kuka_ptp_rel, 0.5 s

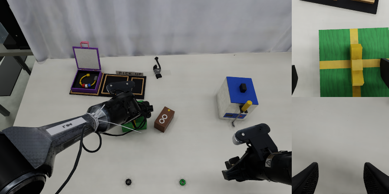R joints 16 68 -35 2 42 -3, 225 -227 133, 32 11 -94, 32 -95 0, 55. L joints -36 116 -75 29 42 -69, 392 98 76, 41 11 -90, 22 -97 -2, 98. Camera 75 18 655, 56 3 -83, 5 -100 0

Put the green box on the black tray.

R: GRIP(55.5)
L: PTP_REL {A1 0.45, A2 -0.14, A3 -0.02, A4 -0.57, A5 0.01, A6 0.63}
L: GRIP(99.3)
